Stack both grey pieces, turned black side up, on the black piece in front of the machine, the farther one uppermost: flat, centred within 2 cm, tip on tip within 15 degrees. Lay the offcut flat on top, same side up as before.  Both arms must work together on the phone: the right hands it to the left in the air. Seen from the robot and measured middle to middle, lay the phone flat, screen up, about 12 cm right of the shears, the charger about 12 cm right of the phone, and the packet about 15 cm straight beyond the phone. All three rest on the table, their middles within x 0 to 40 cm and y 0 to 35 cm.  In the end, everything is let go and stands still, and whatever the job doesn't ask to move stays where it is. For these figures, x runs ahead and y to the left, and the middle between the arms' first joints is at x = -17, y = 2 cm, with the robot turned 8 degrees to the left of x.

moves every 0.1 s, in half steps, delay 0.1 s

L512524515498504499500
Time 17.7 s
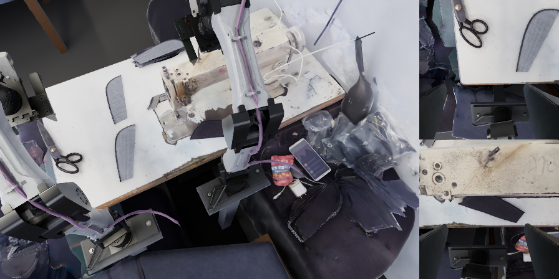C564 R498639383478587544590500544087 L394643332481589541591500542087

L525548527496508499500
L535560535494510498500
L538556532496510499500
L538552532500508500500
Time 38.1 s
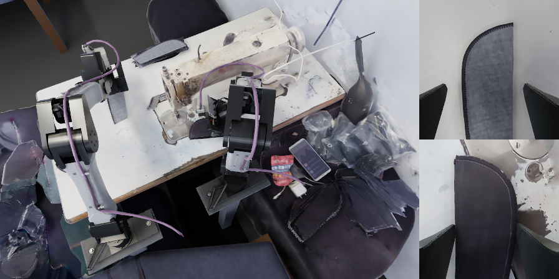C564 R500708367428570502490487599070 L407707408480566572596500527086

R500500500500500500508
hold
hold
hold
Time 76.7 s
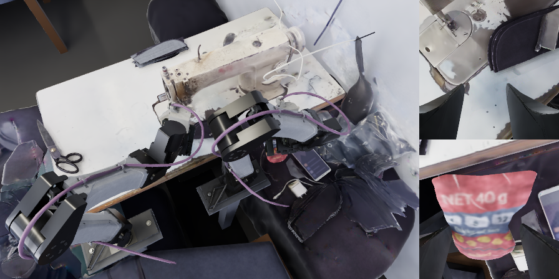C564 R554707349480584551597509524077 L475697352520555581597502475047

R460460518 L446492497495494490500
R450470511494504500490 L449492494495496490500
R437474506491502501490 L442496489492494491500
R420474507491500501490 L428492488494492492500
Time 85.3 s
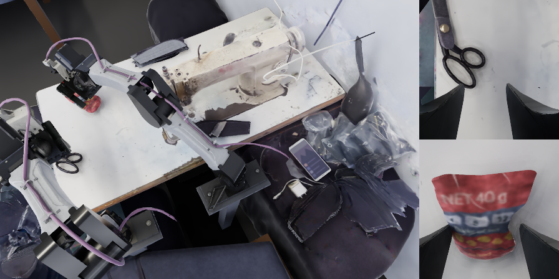C564 R384707395441578522542506591077 L390680333476570567588486546047

R499494502
R499494502
R499494502
R497494501
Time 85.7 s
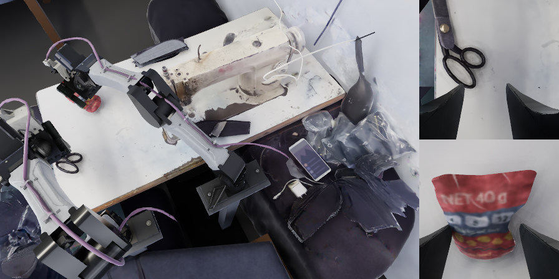C564 R384707396441578522542506591077 L390680333476570567588486546047

R497494501
R497494501
R497494501
R497494501
R497494501
R497494501
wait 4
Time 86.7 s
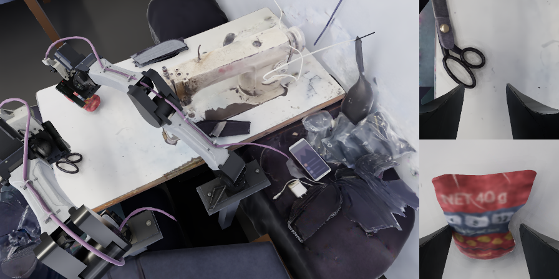C564 R384706396441577523542506591077 L390680333476570567588486546047

hold
R503502499501500498514
R503502499501500498511
R501502498500500500509
hold
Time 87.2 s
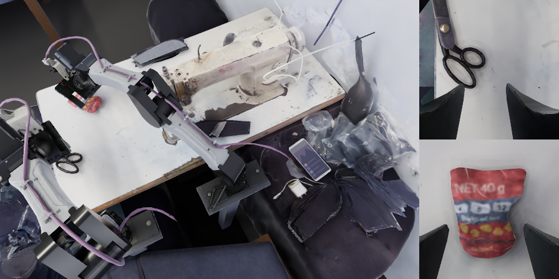C564 R384706396441577523542506590086 L390680333476570567588486546047

hold
hold
R503482497
R503462497
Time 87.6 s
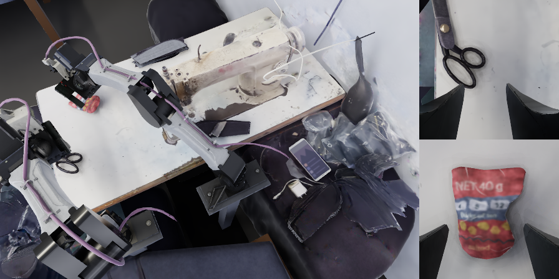C564 R384706396441578523542506590086 L390680333476570567588486546047

R514426503500504500500
R515390513503508505500
R533390507501524504500
R549398500501540504500
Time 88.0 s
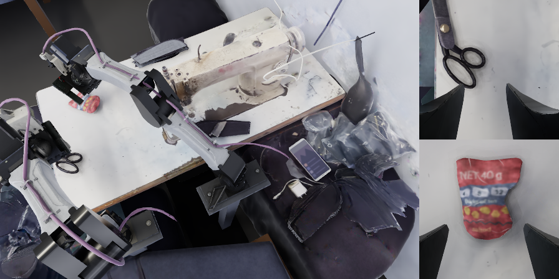C564 R387696395444579523546506589086 L390680333476570567588486546047

R566418478499546502500
R572432463499548502500
R559450463499542502500
R554462453499538502500
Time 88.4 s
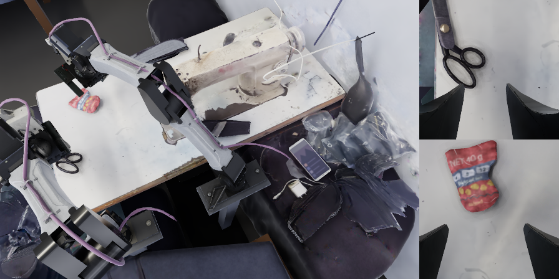C564 R399685393451580535565507576086 L390680333476570567588486546047

R555472443499536502500
R561472438499536502500
R562466441503538505500
R563462443504538508500
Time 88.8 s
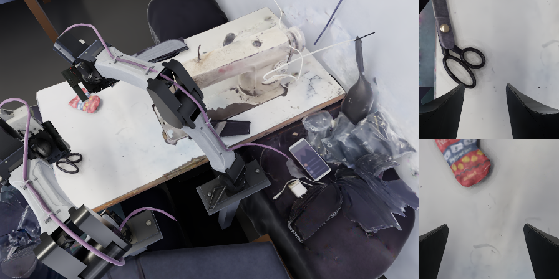C564 R409682384459581542578507563086 L390680333476570567588486546047

R568466443504538508500
R548476457503528505500
R551480460503528505500
R561486455501530504500
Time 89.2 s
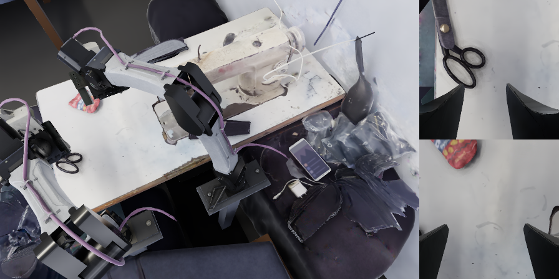C564 R418677378463579550586509550086 L390680333476570567588486546047

R575486447501532504500
R558482458503526505500
R561482462503526505500
R570490460501528503500
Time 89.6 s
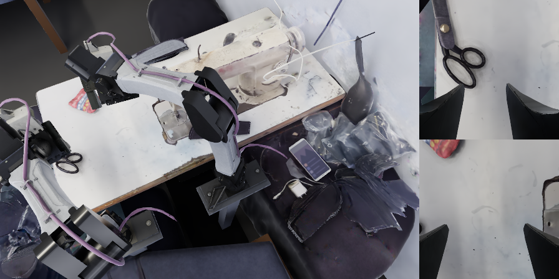C564 R428673371468578554592512537086 L390680333476570567588486546047

R583494454499532502500
R560492465501526504500
R563492470501526504500
R574498468499528504500
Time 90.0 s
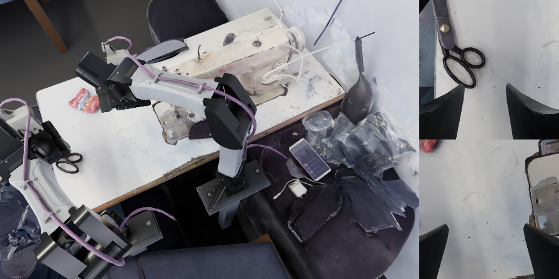C564 R438671366475578558596514524086 L390680333476570567588486546047

R587500462499530504500
R563496470501524504500
R563500477501524504500
R573510476499526502500
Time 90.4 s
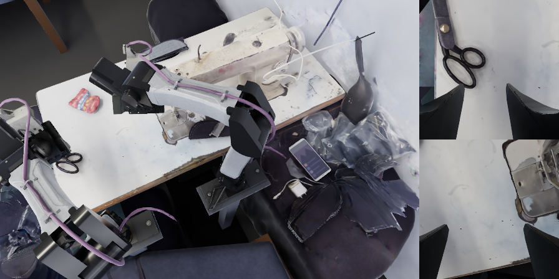C564 R450669361480578559598517510086 L390680333476570567588486546047

R589512473497530501500
R568506481499524502500
R568508487499526504500
R578516488497528501500
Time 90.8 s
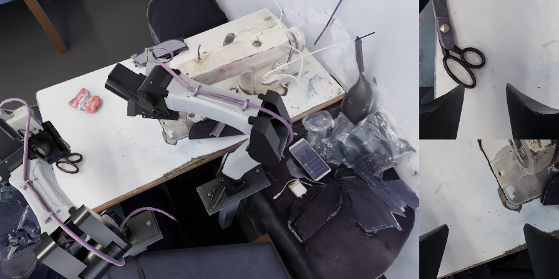C564 R461669357486579560598519498086 L390680333476570567588486546047

R593518487496532501500
R571514495499526502500
R573518497499528502500
R582526496497530497500
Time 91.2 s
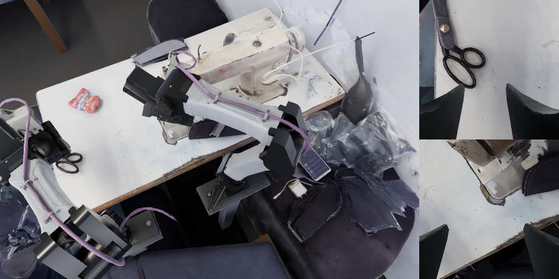C564 R473670355491580559596522484086 L390680333476570567588486546047

R596528497495534496500
R595528500496536499500
R595530500496538499500
R585532497494534498500
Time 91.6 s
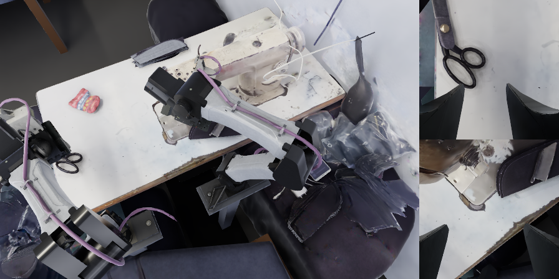C564 R488672356503581559591523465086 L390680333476570567588486546047

R583538498494534498500
R585542497492534499500
R571540495492530499500
R568542493492528499500
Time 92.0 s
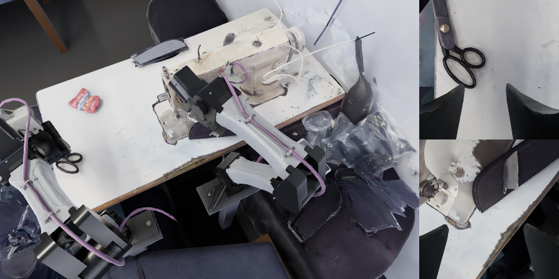C564 R502676357514581556579525444086 L390680333476570567588486546047

R571548495491528497500
R559542494491522497500
R559544494490522499500
R562550498490526499500
